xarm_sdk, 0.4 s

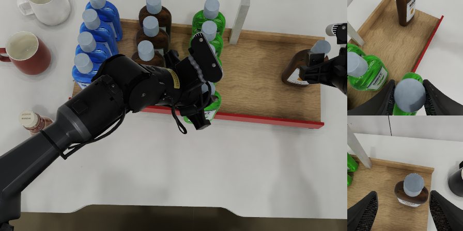R 415 -249 253, 69 12 -71, 17 -98 0, 59. L 334 -37 234, 28 -54 -79, -89 -46 0, 31. Camera 101 5 864, 28 2 -96, 9 -100 0
right.set_servo_cartesian([414.8, -249.1, 253.2, -179.9, -44.4, 9.9])
right.set_gripper_position(507)
left.set_servo_cartesian([333.8, -36.8, 233.7, 179.8, -37.4, -62.2])
left.set_gripper_position(263)

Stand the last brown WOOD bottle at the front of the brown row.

right.set_servo_cartesian([417.5, -261.1, 240.9, -179.5, -43.9, 7.5])
right.set_gripper_position(513)
left.set_servo_cartesian([375.6, -37.2, 243.5, 180.4, -39.7, -73.5])
left.set_gripper_position(143)
